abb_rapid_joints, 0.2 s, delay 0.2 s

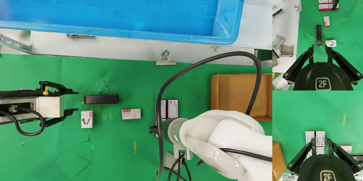R joints 108 -70 -98 71 -89 -78 -38, 317 -160 17, -18 0 -98, 2 100 0, 35. L joints -107 54 82 -43 66 79 0, 430 132 95, -1 -53 -85, -100 1 0, 46. Camera 467 -11 679, -1 -9 -100, -2 -100 9
T_ROB_R: MoveAbsJ [107.7,-70.4,-98.3,71.2,-88.8,-77.8,-38.1], vmax, fine, tool0;
T_ROB_R: g_MoveTo 35.1;
T_ROB_L: MoveAbsJ [-107.2,54.2,82.1,-42.9,66.4,78.8,0.0], vmax, fine, tool0;
T_ROB_L: g_MoveTo 45.7;

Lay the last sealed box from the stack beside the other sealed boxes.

T_ROB_R: MoveAbsJ [107.7,-70.5,-98.3,70.9,-88.8,-77.8,-38.7], vmax, fine, tool0;
T_ROB_R: g_MoveTo 50.1;
T_ROB_L: g_MoveTo 46.6;
